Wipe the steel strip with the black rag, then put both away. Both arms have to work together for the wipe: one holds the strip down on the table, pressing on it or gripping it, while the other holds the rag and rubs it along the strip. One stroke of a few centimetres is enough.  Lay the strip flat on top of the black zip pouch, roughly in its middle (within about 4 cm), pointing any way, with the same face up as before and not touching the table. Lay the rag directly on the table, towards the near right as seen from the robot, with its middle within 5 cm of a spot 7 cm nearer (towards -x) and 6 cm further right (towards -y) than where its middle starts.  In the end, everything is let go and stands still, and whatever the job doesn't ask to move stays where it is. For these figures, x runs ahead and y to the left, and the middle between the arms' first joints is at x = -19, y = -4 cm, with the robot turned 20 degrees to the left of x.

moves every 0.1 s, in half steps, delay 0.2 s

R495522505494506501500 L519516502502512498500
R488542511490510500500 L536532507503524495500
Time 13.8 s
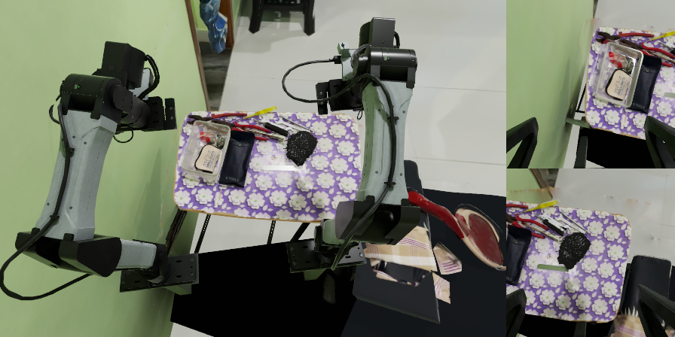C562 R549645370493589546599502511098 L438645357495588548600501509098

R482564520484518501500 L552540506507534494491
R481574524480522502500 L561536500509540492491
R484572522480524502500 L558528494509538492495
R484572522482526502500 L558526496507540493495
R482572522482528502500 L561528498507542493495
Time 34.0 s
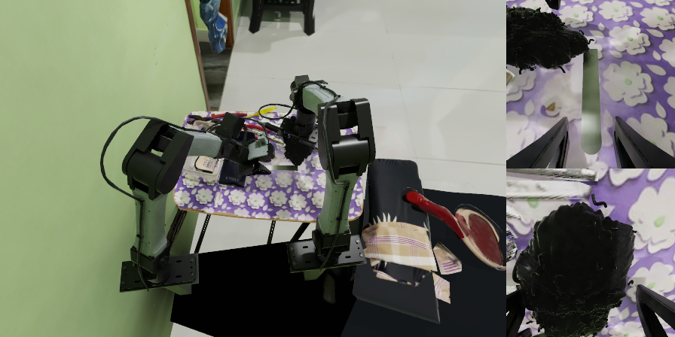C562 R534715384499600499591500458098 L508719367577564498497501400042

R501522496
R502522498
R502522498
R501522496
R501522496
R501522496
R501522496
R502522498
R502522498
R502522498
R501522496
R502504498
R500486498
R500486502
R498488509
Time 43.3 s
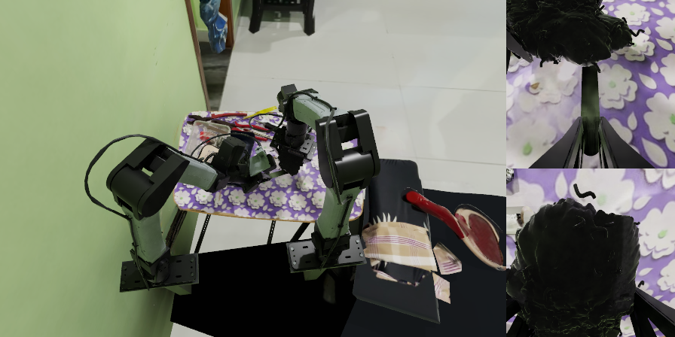C562 R526711372499600497591499458083 L507719358573564525530503405016

R493514465 L485506485496478499490
R496512472 L487506484494486499490
R499512478 L487504484494494499490
R499514478 L488504482494498501490
R499516476 L488504482
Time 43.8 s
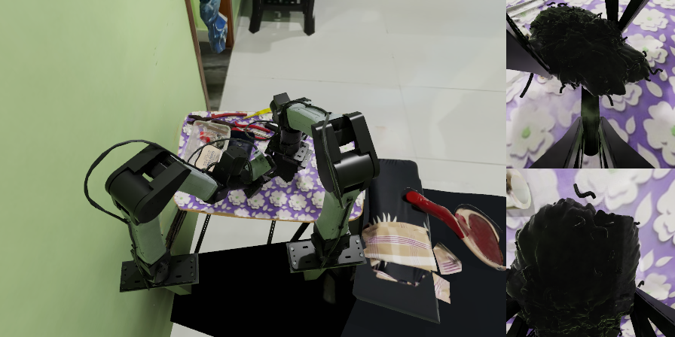C562 R522715368499600498590500456083 L507719357568562538546504411016

R499516476 L490502484
R501520475 L490502484
R501516475 L490502484
R503514475495498497490 L490502484
R505512474493498497490 L490502484
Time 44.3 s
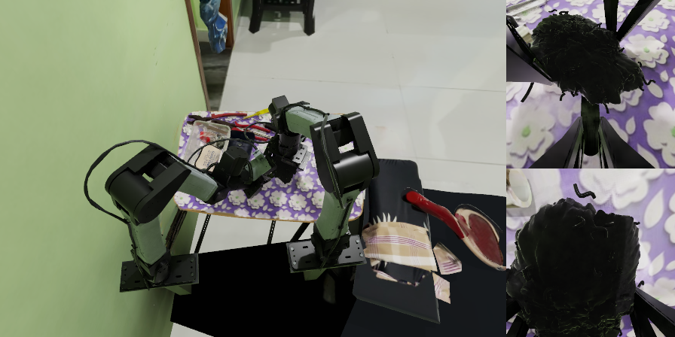C562 R521717368498600500590501456083 L507719357568562539547503412016

R505512474495498497490 L490502484
R505512474495498497490 L490502484
R505512474493498497490 L491502486
R507512476495500497490 L494502491
R507512476495500497490 L497502495
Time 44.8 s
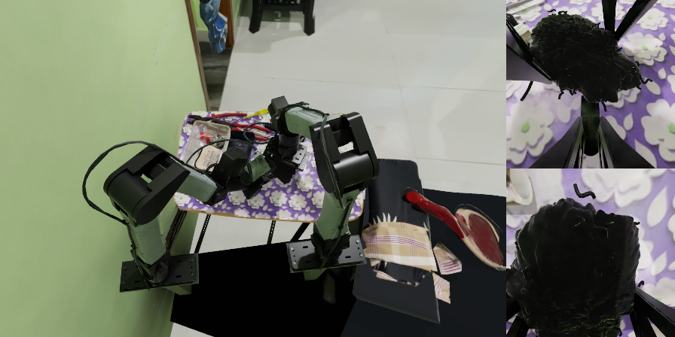C562 R521717368498600500590501456083 L506719357568563539547503412016

R507512476495500497490 L497502496
R507512476495500497490 L497502496
R507512476495500497490 L497502496
R506508478495498497490 L497502496
R506506478495498497490 L497502496
R505506485 L499502496
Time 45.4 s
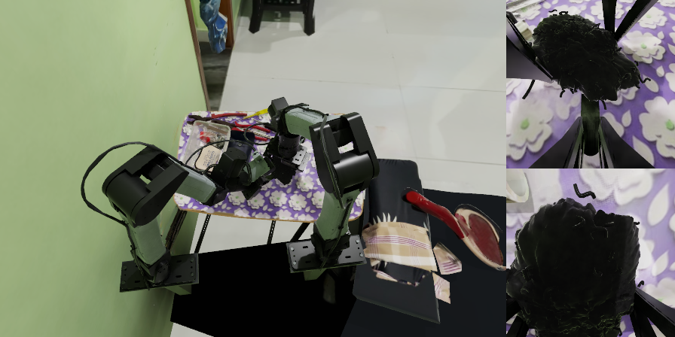C562 R521718368498600500590502456083 L506719356568563538547503412016

R505506485
R505506487
R505506487
R505506487
R505506487
R505506487
R506506489
R504506489
R504506491
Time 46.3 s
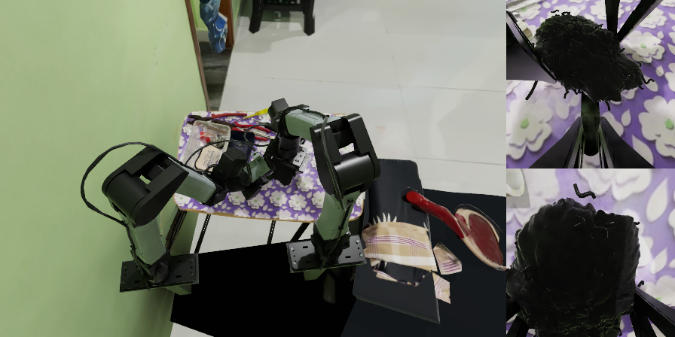C562 R521718367498600500590501456083 L506719356568563538547503412016

R503506493
R503506493
R503504493
R503506493
R503504493
R503504493
R503504493
R503504493
R503504493
R503504495
R503504495
R503508495 L500502498
R503514495 L500502500
R515514501
R528512508
R537512513
R547512521499500496490
R554512526500500492490
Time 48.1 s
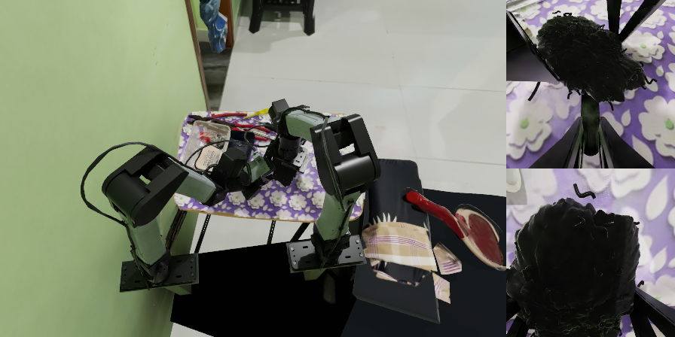C562 R521718366497600499590502457083 L506719356568563538547503412016

R559512529502500491490
R560512533502500489490
R562512534502500489490
R559504537502500489490
R561496539502500489490
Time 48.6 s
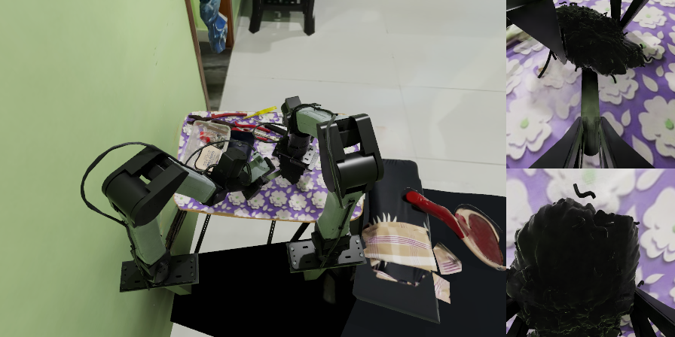C562 R528718368496600499590504457083 L506719356568563538547503412016

R556476533502498489490
R547458529502498491490
R537448533505498495490
R522452547512498500490
R517456543516498501490 L500500500
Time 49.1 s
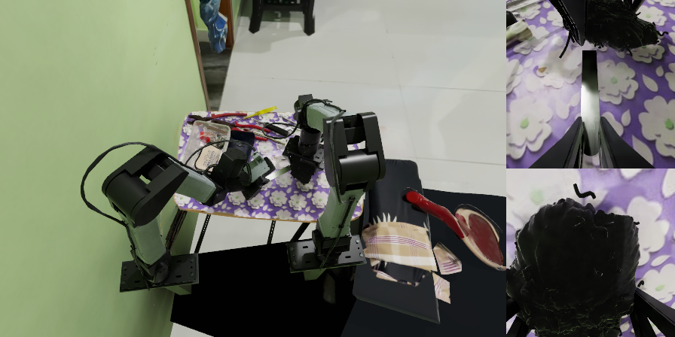C562 R536717367499600492590497456083 L506719356568563538547503412016

R515458534516498501490 L500498500
R516458529518500500490
R518456529518500500490
R517458523518500500490 L500496500
R518464517515500501490 L500494500
